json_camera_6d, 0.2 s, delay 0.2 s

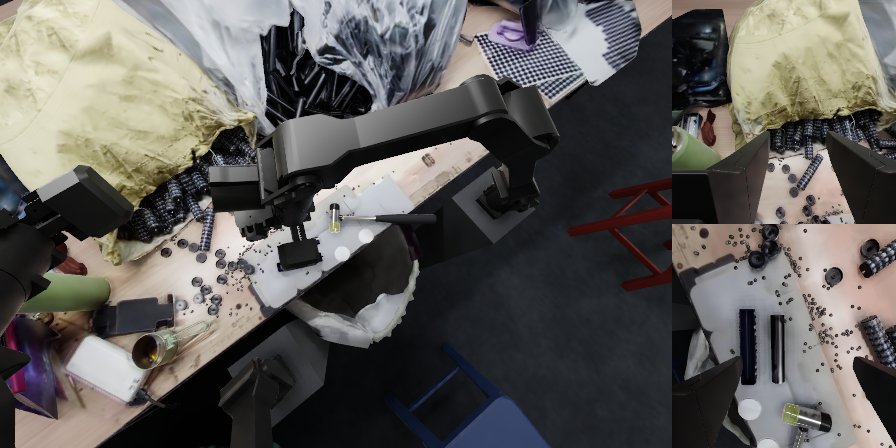R -93 4 517, -23 32 92, -25 -93 26, 84. L -327 -11 308, -44 -44 78, 82 -56 14, 41. Camera 603, 0 -27 -96
{"right": {"position": [-0.093, 0.004, 0.517], "rotation": [-0.940, 0.166, -0.297, -0.248, -0.932, 0.264], "gripper": 0.084}, "left": {"position": [-0.327, -0.011, 0.308], "rotation": [-0.377, -0.703, -0.603, 0.816, -0.560, 0.142], "gripper": 0.041}}

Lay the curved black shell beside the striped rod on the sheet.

{"right": {"position": [-0.046, -0.051, 0.484], "rotation": [-0.942, 0.167, -0.292, -0.247, -0.932, 0.265], "gripper": 0.086}, "left": {"position": [-0.327, -0.011, 0.308], "rotation": [-0.378, -0.702, -0.604, 0.816, -0.561, 0.141], "gripper": 0.042}}
